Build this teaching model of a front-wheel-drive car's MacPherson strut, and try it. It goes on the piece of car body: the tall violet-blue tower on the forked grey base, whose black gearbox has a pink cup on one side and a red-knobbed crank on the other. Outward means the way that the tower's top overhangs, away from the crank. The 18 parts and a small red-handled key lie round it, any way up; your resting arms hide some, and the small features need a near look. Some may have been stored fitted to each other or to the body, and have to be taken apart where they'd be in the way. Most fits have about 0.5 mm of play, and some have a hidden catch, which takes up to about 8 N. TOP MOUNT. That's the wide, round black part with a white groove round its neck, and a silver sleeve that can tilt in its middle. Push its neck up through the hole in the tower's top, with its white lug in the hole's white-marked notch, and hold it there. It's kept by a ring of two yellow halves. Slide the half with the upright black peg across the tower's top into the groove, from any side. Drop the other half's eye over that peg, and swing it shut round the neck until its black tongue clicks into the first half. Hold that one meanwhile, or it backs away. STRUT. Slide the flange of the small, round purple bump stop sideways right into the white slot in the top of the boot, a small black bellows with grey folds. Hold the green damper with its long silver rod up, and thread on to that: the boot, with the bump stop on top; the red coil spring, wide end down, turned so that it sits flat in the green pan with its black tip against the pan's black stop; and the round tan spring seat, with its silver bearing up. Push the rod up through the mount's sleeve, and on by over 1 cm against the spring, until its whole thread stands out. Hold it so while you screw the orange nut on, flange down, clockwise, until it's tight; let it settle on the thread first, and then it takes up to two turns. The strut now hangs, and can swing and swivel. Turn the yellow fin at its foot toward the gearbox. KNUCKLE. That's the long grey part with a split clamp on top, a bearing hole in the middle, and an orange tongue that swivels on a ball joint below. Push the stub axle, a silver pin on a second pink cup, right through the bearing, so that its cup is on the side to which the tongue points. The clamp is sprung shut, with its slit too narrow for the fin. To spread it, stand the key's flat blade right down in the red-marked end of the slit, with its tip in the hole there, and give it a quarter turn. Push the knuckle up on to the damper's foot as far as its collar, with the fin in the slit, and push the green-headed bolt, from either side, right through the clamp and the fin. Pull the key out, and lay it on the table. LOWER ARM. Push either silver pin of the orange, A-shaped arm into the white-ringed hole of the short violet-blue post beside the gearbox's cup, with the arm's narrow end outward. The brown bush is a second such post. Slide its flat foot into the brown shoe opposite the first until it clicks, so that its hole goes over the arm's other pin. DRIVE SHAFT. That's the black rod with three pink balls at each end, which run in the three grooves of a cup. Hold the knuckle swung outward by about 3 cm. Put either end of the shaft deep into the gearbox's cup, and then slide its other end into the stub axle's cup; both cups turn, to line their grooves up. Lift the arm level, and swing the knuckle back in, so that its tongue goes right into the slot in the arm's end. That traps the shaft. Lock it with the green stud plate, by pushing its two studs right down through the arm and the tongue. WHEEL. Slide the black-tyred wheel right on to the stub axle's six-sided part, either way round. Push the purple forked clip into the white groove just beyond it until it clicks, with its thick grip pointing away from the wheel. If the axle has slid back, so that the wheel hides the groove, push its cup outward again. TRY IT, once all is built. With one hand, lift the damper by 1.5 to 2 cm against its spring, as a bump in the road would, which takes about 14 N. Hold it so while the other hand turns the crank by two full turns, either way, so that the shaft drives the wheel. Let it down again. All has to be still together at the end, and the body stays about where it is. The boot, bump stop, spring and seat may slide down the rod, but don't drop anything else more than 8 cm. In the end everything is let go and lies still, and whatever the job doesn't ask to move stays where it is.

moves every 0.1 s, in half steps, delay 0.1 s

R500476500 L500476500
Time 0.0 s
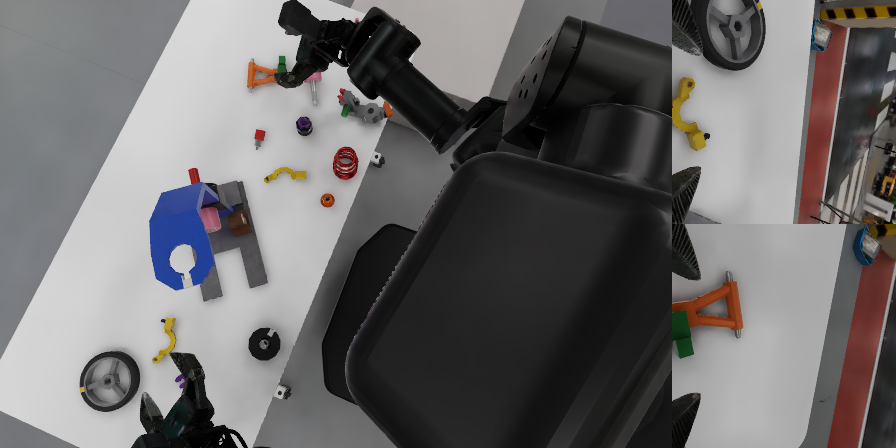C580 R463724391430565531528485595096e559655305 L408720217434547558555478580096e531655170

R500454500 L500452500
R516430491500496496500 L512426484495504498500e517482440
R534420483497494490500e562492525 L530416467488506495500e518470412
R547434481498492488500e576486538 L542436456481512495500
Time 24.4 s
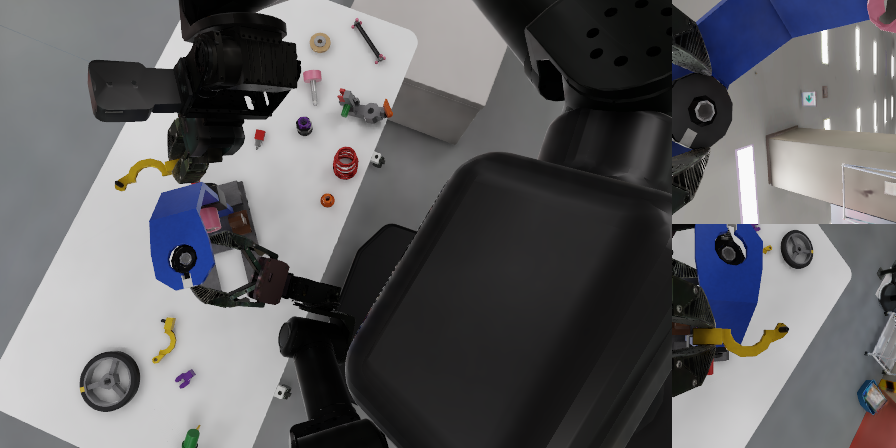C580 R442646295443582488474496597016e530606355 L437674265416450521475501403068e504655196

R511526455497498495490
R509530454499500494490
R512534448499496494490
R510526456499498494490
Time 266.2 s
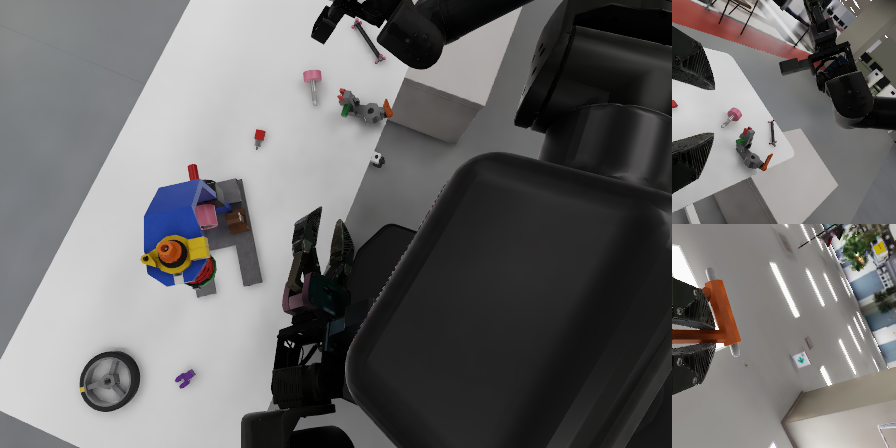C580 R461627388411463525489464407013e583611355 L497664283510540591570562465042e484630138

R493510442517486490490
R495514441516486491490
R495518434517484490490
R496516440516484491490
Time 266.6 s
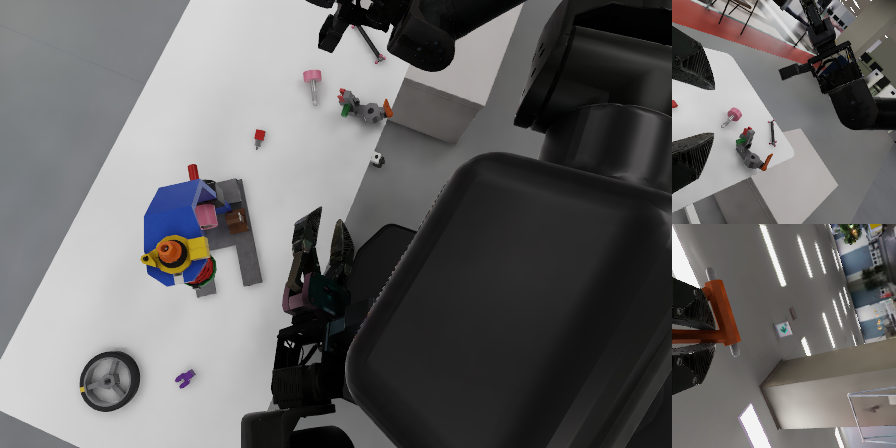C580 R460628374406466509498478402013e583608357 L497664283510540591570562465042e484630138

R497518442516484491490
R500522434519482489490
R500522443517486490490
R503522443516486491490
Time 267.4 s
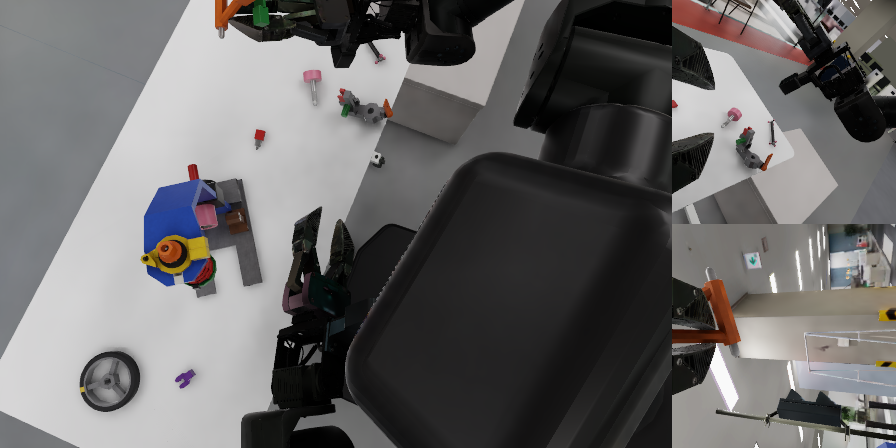C580 R461636348404480479521503402013e583603358 L497664283510540591570562465042e484630138

R510530444516484491490
R514530447516486491490
R516534443517484489490
R517534445515484490490
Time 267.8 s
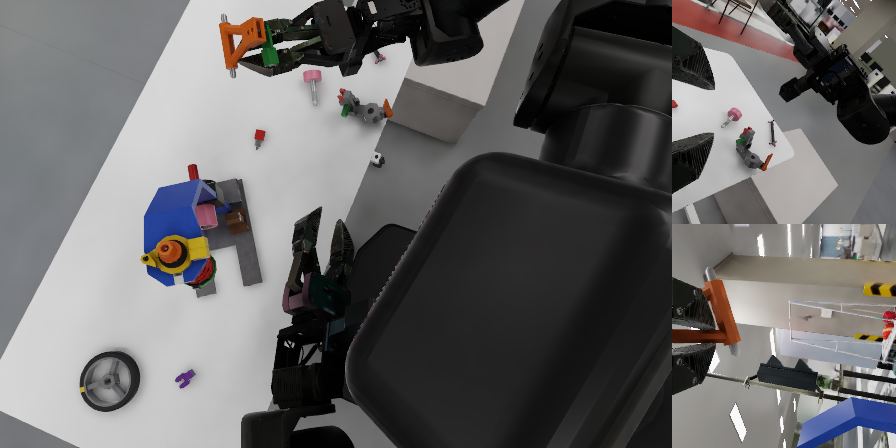C580 R463642336407489465533513407013e583600359 L497664283510540591570562465042e484630138

R521534447516484491490
R523538443517482490490
R522536449516484491490
R524534452516484491490
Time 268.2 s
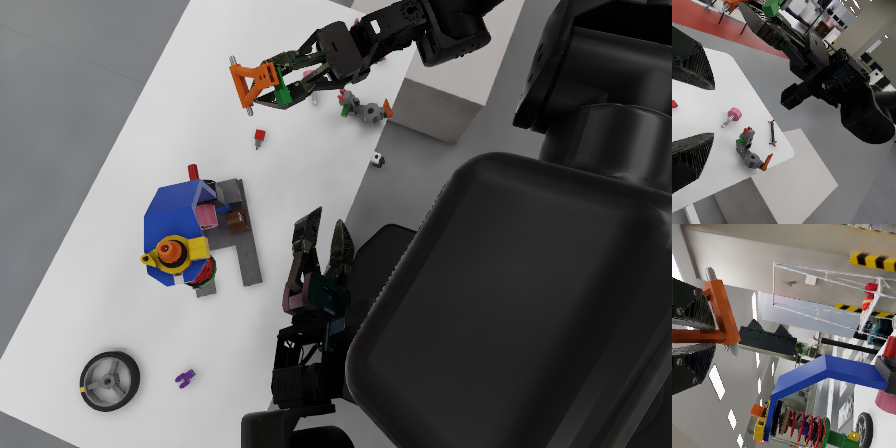C580 R468649324412500453546522414013e583597360 L497664283510540591570562465042e484630138

R527540450517484490490
R528536455516484491490
R531536457515484490490
R535540456517482489490
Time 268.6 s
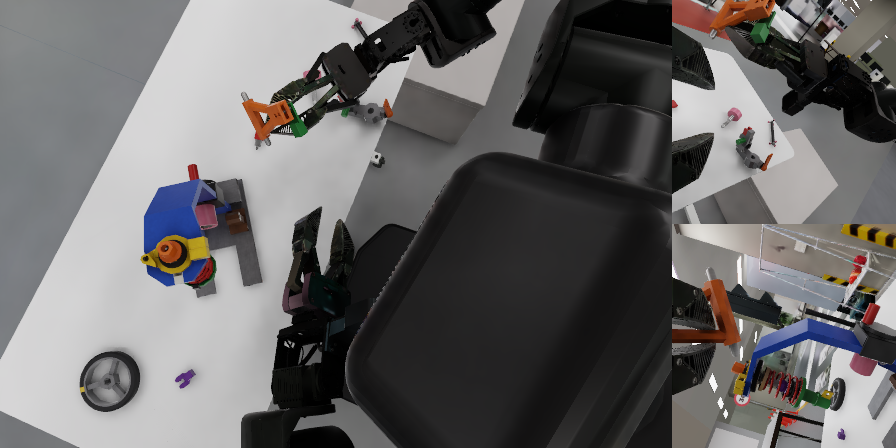C580 R473657314419512443558529424013e583595361 L497664283510540591570562465042e484630138

R534538458516484491490
R535538460514484492490
R539542460516482491490
R539540463516484491490
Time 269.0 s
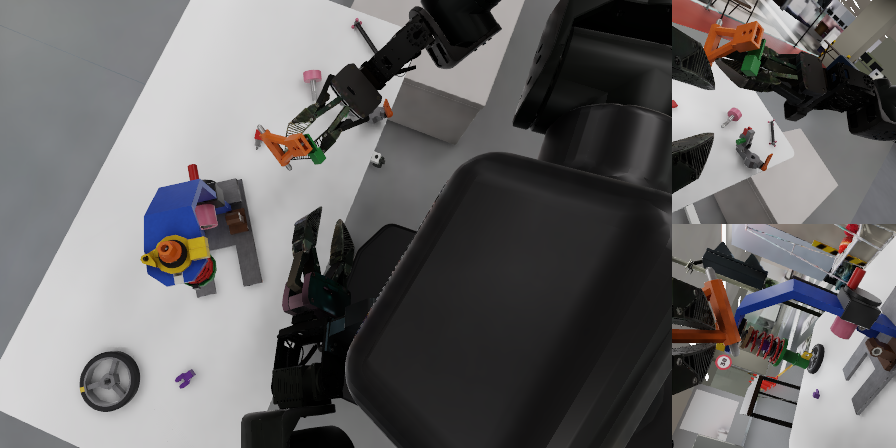C580 R481665305428524435569534436013e583592361 L497664283510540591570562465042e484630138

R536536466516486491490
R533532468513486490490
R528528473510488492490
R524522477509490495490
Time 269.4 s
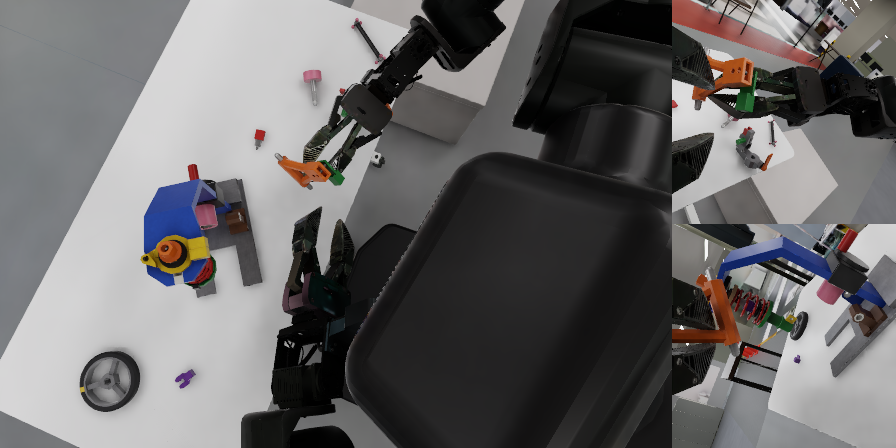C580 R488672298437536431577536447013e583590361 L497664283510540591570562465042e484630138

R518518483507494496490
R513514486505494497490
R512512489503496496490
R510510490503496496490
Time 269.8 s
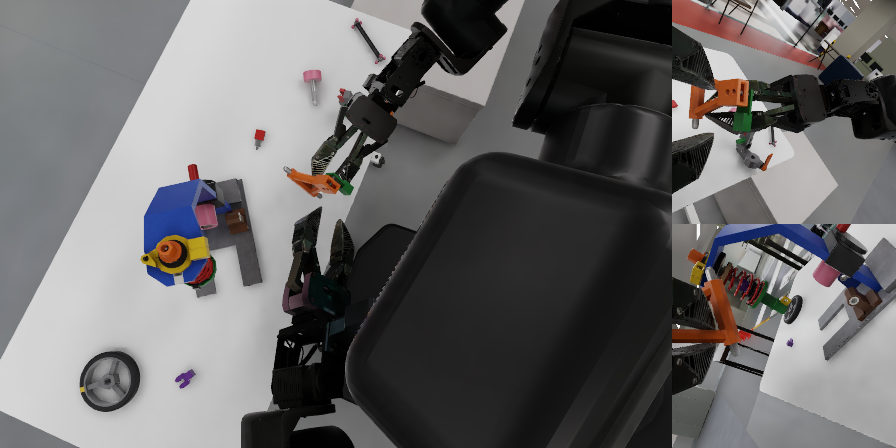C580 R492676295441541430581536453013e583589362 L497664283510540591570562465042e484630138

R510510490503496498490
R509510491503496498490
R509510491503496498490
R509510491
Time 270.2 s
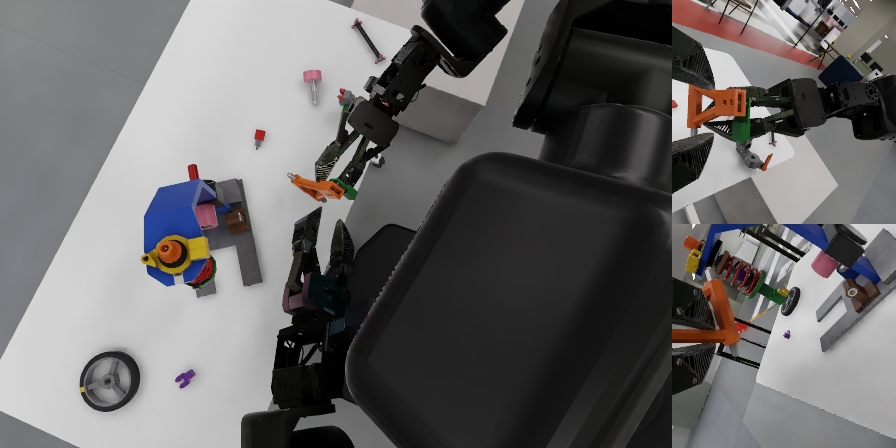C580 R493678294444543429583536457013e583589362 L497664283510540591570562465042e484630138

R505506493
R503504496
hold
hold
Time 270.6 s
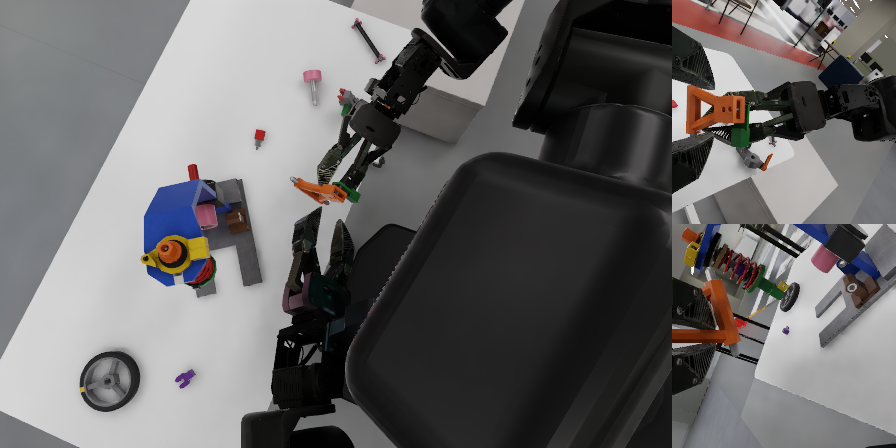C580 R494679293445544429583537458013e583590361 L497664283510540591570562465042e484630138

L499508514
L497514527
L495514528498502501500
L497512523
L495508516
